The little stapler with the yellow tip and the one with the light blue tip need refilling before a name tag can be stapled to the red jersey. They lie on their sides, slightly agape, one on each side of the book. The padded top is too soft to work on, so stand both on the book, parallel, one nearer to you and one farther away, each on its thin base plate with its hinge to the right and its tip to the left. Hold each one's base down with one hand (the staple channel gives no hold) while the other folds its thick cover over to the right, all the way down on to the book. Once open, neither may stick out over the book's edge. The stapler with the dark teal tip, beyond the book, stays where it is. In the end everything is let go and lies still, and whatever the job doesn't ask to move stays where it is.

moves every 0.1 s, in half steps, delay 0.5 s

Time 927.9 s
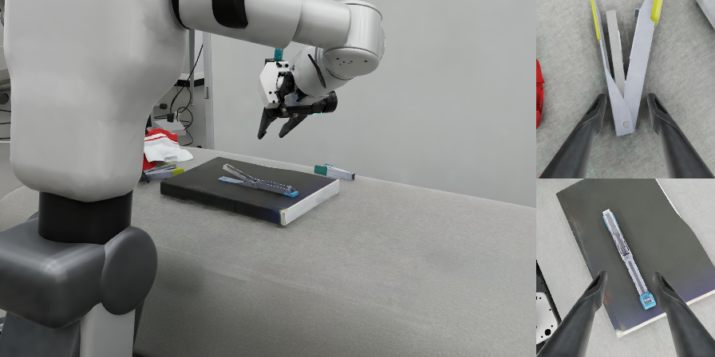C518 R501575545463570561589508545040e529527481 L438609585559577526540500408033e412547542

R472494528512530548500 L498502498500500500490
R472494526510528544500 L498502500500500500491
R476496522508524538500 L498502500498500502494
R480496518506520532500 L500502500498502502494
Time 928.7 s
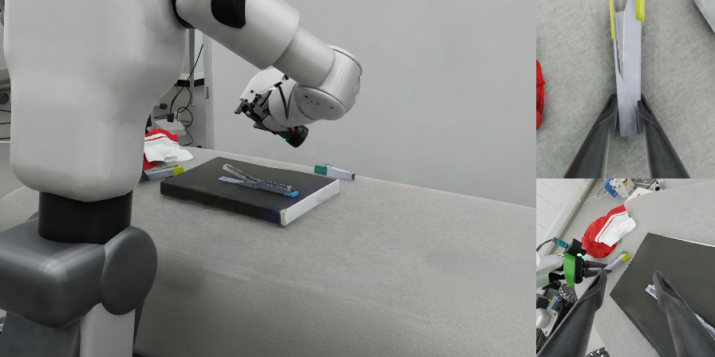C518 R490570557463528588577563512040e520542481 L438609586559576526540500408017e413547542

hold
hold
hold
L500484500500498498500
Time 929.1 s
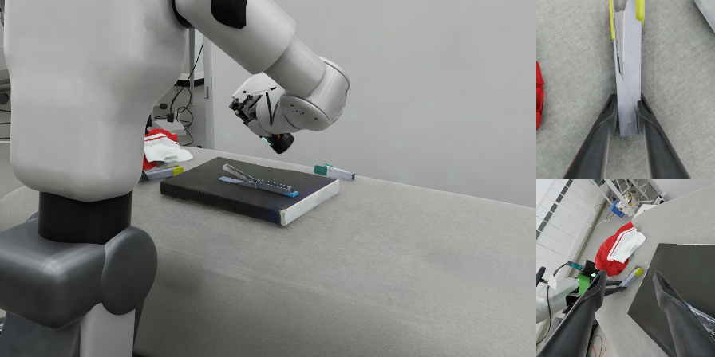C518 R488569560467519593568573508040e517545483 L438609586559577525539500408017e413547542

L500468500
L500434500500494490500e396464508
L506414496498494486500
L544426476498490474500
L582442458498484460500
L598452446496482456500
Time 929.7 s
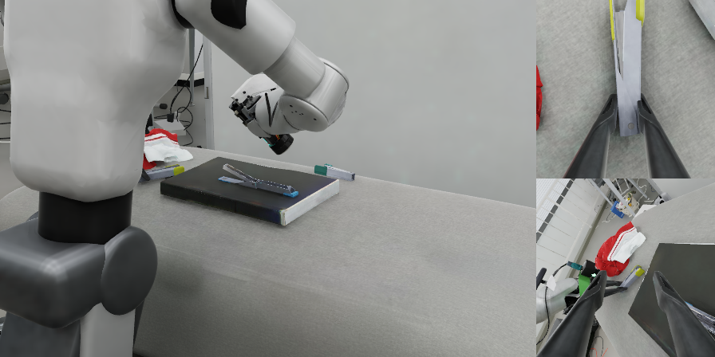C518 R488569559468519593567574508040e517546483 L439607585559577525539500408017e408546543

L600454446496482456500
L602456444496482456500
L600458446494482456500
L586464454494486462500
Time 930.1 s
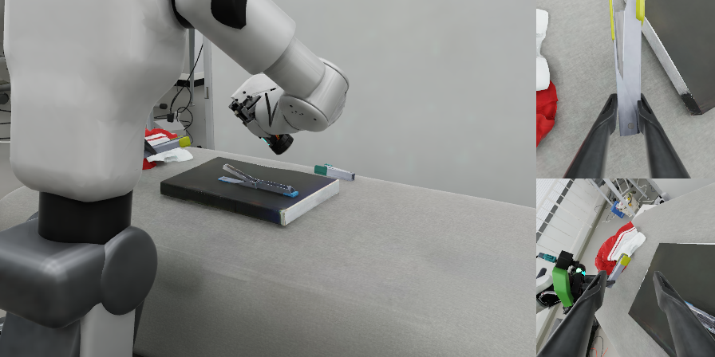C518 R488569559468519593567574508040e516546483 L445593582568567529545492411017e393541543

L572468462496488468500
L550476472498492478500e534528474
L534484480498494484500e524520478
L516492492498496492500
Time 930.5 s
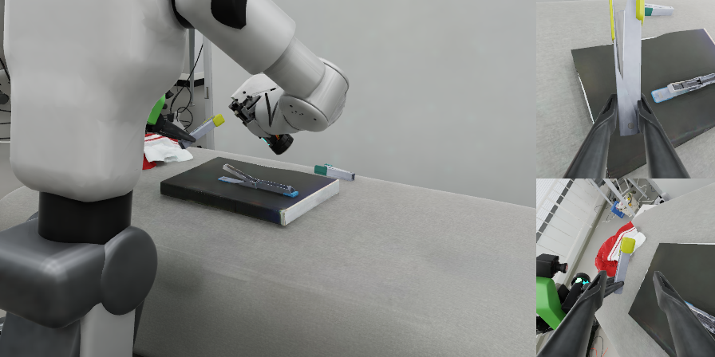C518 R488569559468519593567574508040e516546483 L466583571582544538552475418017e396547539

L506496500
hold
hold
hold
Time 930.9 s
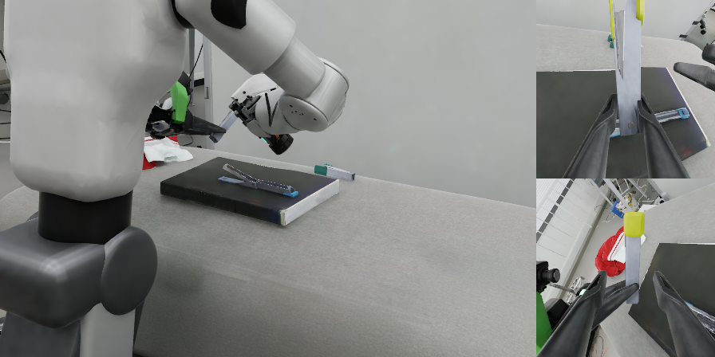C518 R488569559468519593567574508040e516546483 L479578563586527544551462423017e403553535

R496510514
R494518530500498498500
R488514536
R488508534
R490506526
R492504518
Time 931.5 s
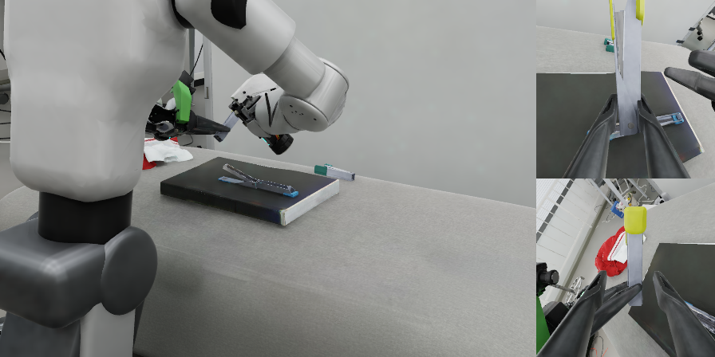C518 R488570560468519593567574508040e516546483 L481577563586526544551461424017e405554534

R496502510500500498494
R498500504500500498494
R500500500500500498488
R500500500500498498488
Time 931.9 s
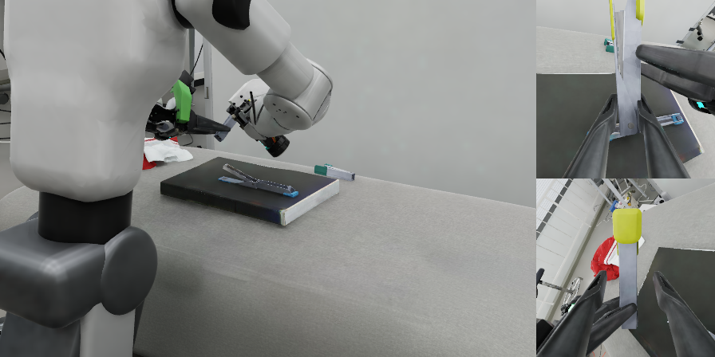C518 R486572567467520592567573508040e511546489 L481577563586526544551461424017e405554534

R498500500500498500488
R500500500500500500488
R500500500500500500488
R500500500500500500490
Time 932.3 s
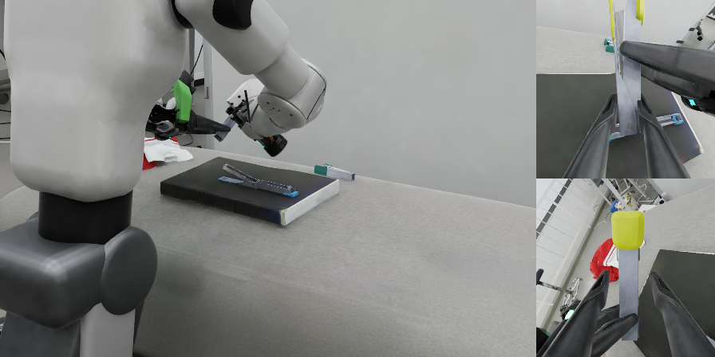C518 R485573568468520593568573508033e509546491 L481577563586526544551461424017e405554534

R502500500500500498492
R502500500500500498495
R502502500500500500495
R502502500500500500504
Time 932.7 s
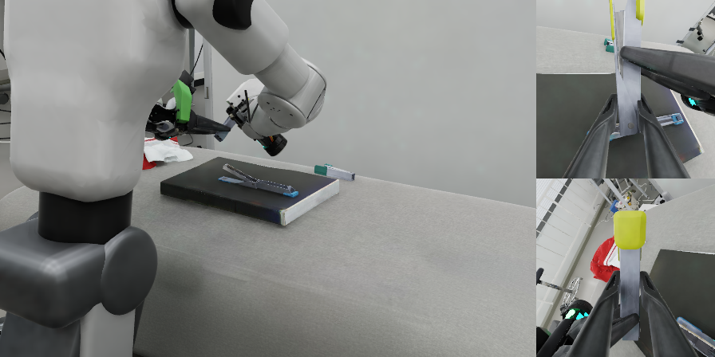C518 R485572568467520592568573508016e509546491 L481577563586526544551461424017e405554534

hold
hold
hold
L500500500502500500525
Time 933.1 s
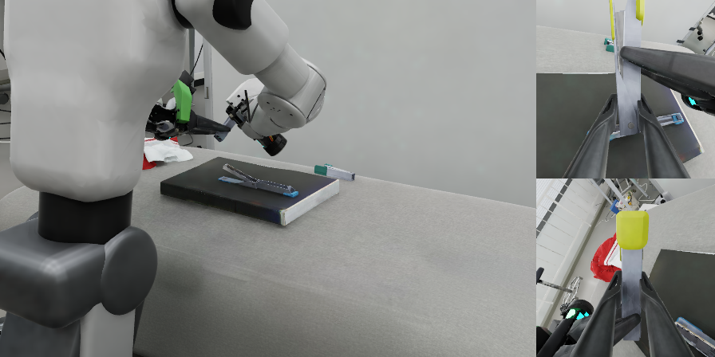C518 R485572568467520592568573509015e509546491 L481577563586526544551461424017e405554534

L500500500502500500525
L498500498500500500515
hold
L490500496
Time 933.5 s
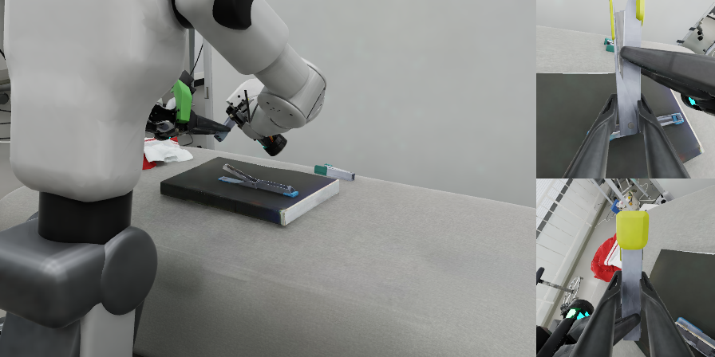C518 R485572568467519592568573509015e509546491 L481577563586526544551461424017e405554534

L482498490
R496500496498494492500 L470494484
R494502494498488486500 L460492482500502502500
R494504490496478476500 L454504488506512508500
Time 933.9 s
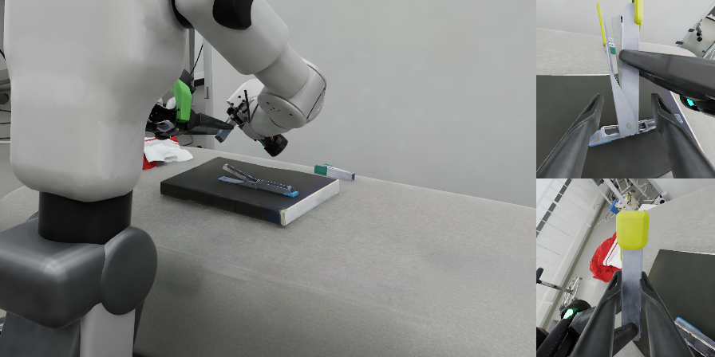C518 R485573568467520592568573508015e509546491 L481577563586525545551461423040e404554534

R490508486494470468500 L452514494510520514500
R490506484492466462500 L460522500514526518500
R490508482492464460500 L466526506514528520500
R490508482494462458500 L468524512514528520494
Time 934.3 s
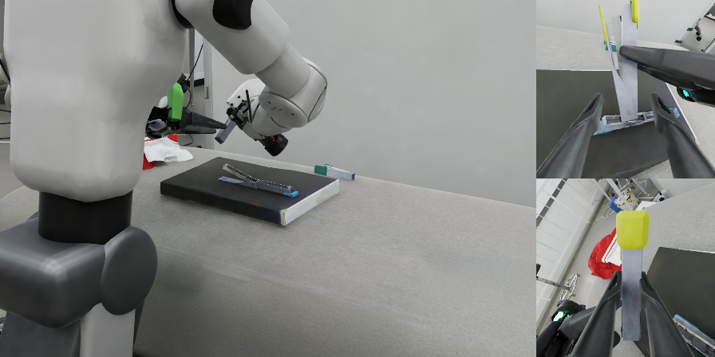C518 R485573568465522591570570510015e510545491 L476576560586525544551461423040e400553533

R488508482492462458500 L470524512516528518494
R490510480492464458500 L470524510516528518488
R490514480492462460500 L470524510516528520488
R488524480492462460500 L470526512516530520488
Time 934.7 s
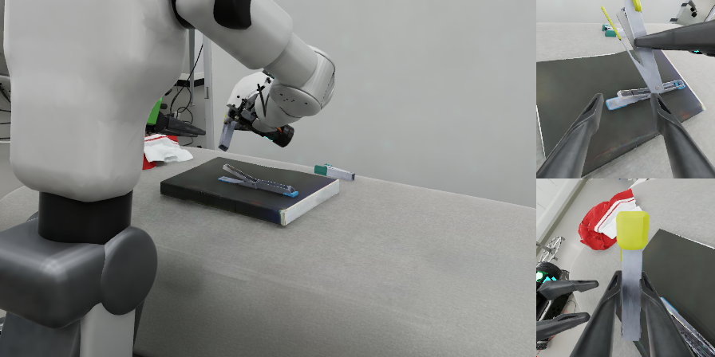C518 R483575564453537580582552524015e513542492 L468579559589531532541472413040e392548535

R488532480492464458500 L470526512514530518488
R488536478492464460500 L486532506512524516488
R488534480492464462500 L502540500512518514491
R488532482494470466500e480504512 L522538492506510506493
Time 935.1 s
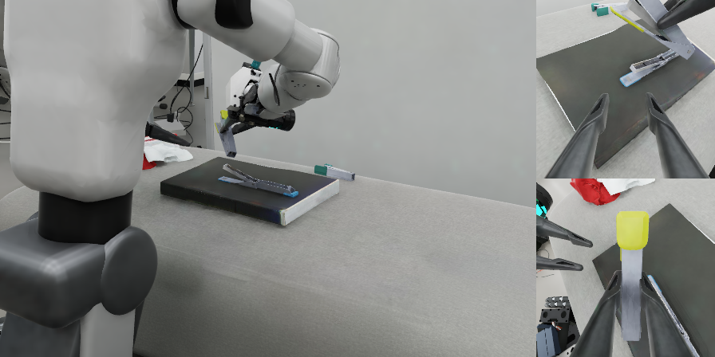C518 R481578560448558563585528545015e515536495 L462584561590541517524487404028e391545539

R490528484494474470500e482506510 L530534490500504500495
R492534486494480480500 L530528490
R494536492496484484500 L526522492
R494534494498492490500 L518516494
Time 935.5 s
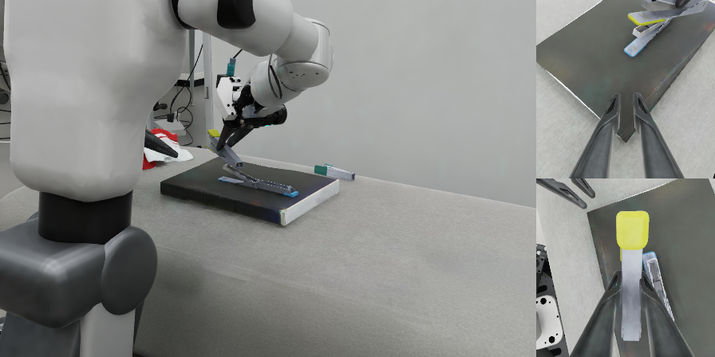C518 R478585555454576545575507566015e513534499 L457591563586552505506499400010e393543541

R494526498 L514512494
R498514498 L508506496
R498504498
hold
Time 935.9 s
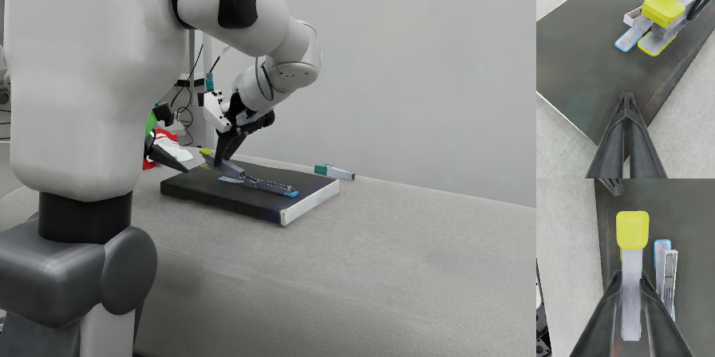C518 R477592552463586534562496578015e509535502 L462598562585553503503500400000e400547540

hold
R498502498500498502506
R498504496
R500504496500498502500
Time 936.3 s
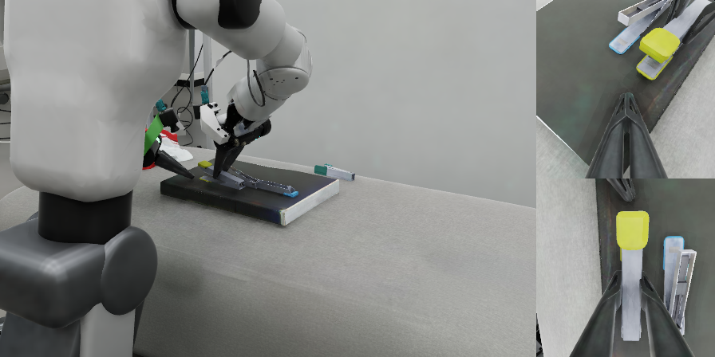C518 R477597552465588533561494579015e506537502 L465600561585553502503500400000e403549540

R498504498
R500504498
R500506500
R500506500
R498506500
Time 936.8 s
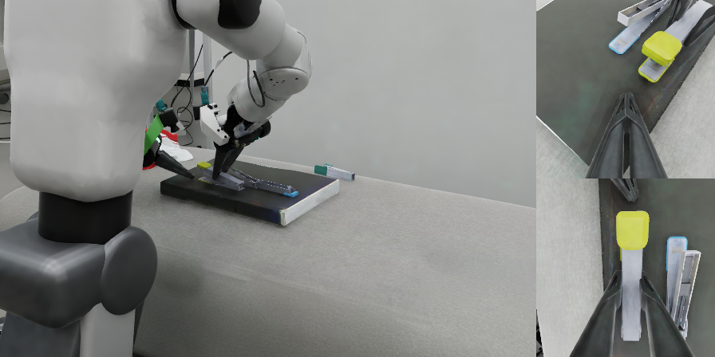C518 R476597551464587533560495580015e506537502 L465600561585553502503500400000e403549540

R498506500
R498506500
R498506500
R498506500
